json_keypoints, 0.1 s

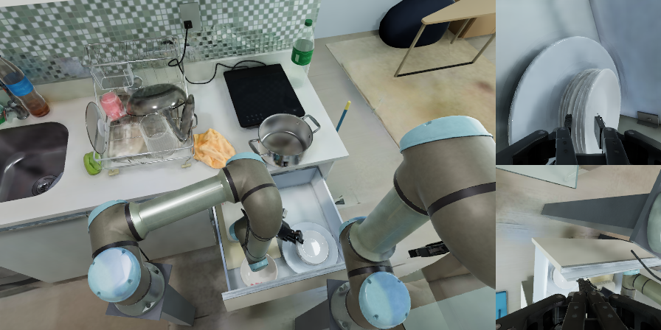R 174 -523 43, -2 53 -85, -38 78 50, 0. L 304 -218 -323, -12 -70 -71, -13 -70 71, 30. Camera -130 3 949, 55 3 -84, 8 -100 2
{"right": {"points": [175.6, -587.5, 144.8, 177.5, -531.3, 38.3, 169.7, -515.5, 48.4]}, "left": {"points": [317.9, -134.7, -238.0, 300.5, -235.9, -305.2, 307.2, -200.9, -340.7]}}

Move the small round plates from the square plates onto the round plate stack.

{"right": {"points": [175.7, -587.5, 144.9, 177.6, -531.5, 38.3, 169.8, -515.6, 48.5]}, "left": {"points": [317.9, -134.7, -238.0, 300.6, -235.7, -305.3, 307.2, -201.0, -340.6]}}
